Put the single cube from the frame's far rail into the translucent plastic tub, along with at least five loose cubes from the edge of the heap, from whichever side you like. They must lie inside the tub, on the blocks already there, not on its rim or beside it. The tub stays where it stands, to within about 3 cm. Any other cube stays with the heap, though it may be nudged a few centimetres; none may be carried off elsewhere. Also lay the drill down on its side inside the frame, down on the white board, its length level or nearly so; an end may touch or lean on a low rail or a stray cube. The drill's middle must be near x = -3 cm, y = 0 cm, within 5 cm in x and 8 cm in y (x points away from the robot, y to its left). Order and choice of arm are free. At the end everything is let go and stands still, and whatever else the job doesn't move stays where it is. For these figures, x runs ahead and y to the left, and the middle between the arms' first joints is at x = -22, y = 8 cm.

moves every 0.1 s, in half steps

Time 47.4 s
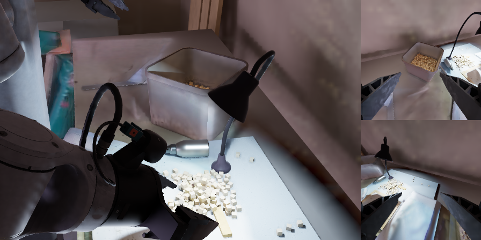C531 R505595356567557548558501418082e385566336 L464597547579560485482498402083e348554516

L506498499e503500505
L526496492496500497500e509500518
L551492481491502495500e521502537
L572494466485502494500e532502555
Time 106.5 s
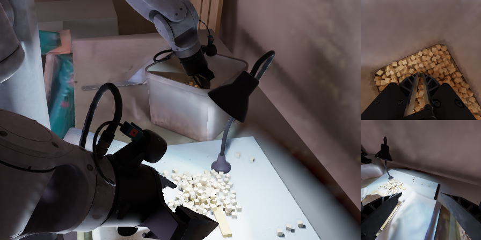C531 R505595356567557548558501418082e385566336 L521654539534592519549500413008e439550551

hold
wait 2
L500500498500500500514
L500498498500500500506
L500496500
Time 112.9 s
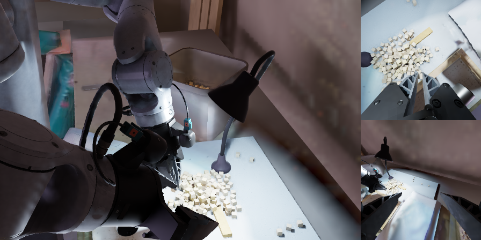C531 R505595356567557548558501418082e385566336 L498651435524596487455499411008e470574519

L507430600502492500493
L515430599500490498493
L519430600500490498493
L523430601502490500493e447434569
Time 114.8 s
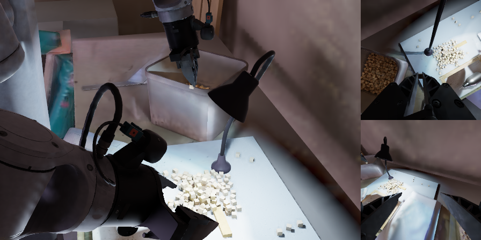C531 R505595356567557548558501418082e385566336 L509618483524597492472500404008e444548548

L528504557500460500493e489486504
L537504589500442500493e481480507
L539504615500428498493e474478510
L534502635502418498493e470476510
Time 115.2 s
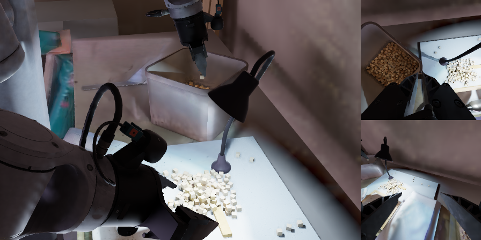C531 R505595356567557548558501418082e385566336 L516619501525597503515499401008e441545549

L523500645502414498493e470476510
L510498647502414498493e468478509
L497498641502420498493e468482509
L488496622502430498493e473486508
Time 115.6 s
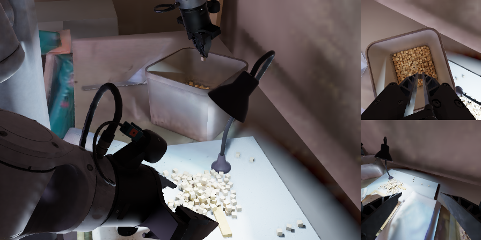C531 R505595356567557548558501418082e385566336 L517619528520596518567500426008e436541551

L484496593502446498493e479490505
L487498557500466500493e487494504
L494500525500486500493e494498501
L499500508
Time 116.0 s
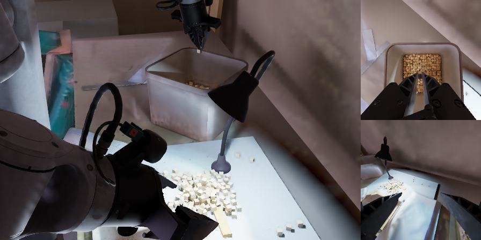C531 R505595356567557548558501418082e385566336 L516619538517596522580500441008e434540552

hold
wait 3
L502520502e506504499
L508572503498498502493e523518495
L507634505e542536490
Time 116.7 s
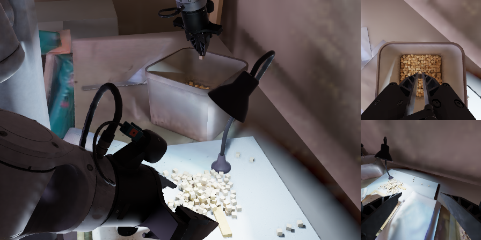C531 R505595356567557548558501418082e385566336 L518627538518596521581498441008e436542551

L499670504e551548485
L488664502501500504493e547550485
L484614500503502505493e532538489
L488552500e515518494
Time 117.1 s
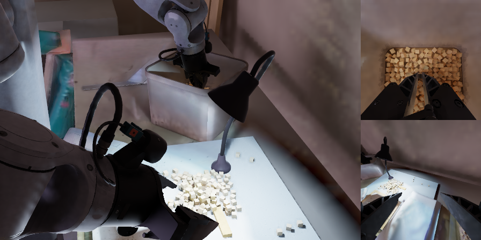C531 R505595356567557548558501418082e385566336 L517653539516596522581500441008e443550549

L498512498
hold
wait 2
L500500498500500500514
L500500500500500500510
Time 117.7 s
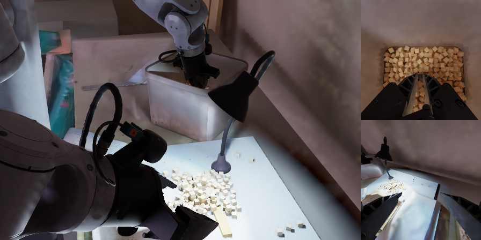C531 R505595356567557548558501418082e385566336 L517654539516596523581500441014e444550549

L500496500500500500507
L500494500
L500450498e474496512
L498408498e461484516
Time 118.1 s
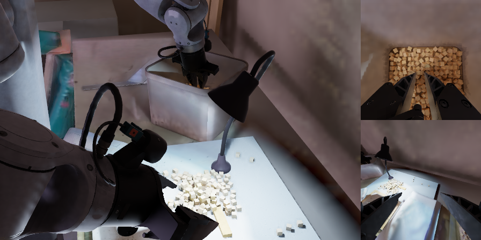C531 R505595356567557548558501418082e385566336 L515648539515596523581502441018e442549549

L505384495
L505380497
L505378497
L507376497
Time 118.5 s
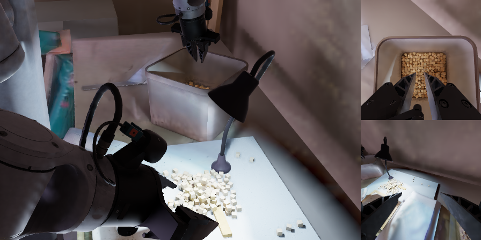C531 R505595356567557548558501418082e385566336 L515625538514596523581502441018e435543551

L491396462
L478416430
L482456447
L499482482
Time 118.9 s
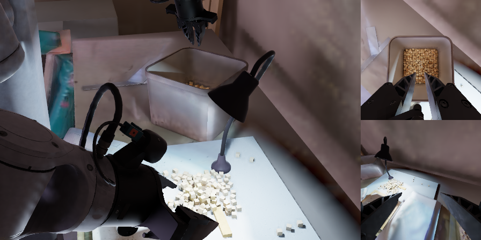C531 R505595356567557548558501418082e385566336 L512612529516596523581501441018e433539552

hold
hold
L504500488500504498500e504500499
L514508458504516499500e526496492
L524520410509534497500e554492478
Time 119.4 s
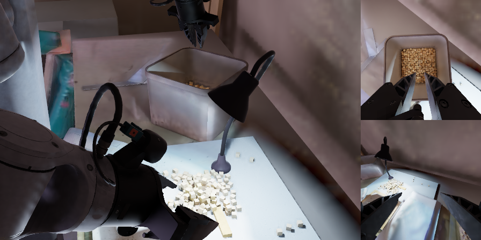C531 R505595356567557548558501418082e385566336 L514613524519595523576501435018e437539550

L525532362512552498500e578490463
L514544324512564498500e597494450
L493556293509574497500e605500435
L463560272502580498500e605508423
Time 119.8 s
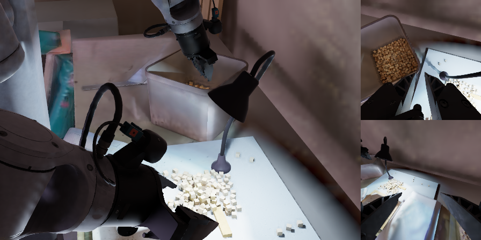C531 R505595356567557548558501418082e385566336 L516622488532593518540504408018e455538539

L430562267498582500500e600514412
L404556275494578501500e591520406
L383548298490572502500e576524408
L382536333489562504500e557524418
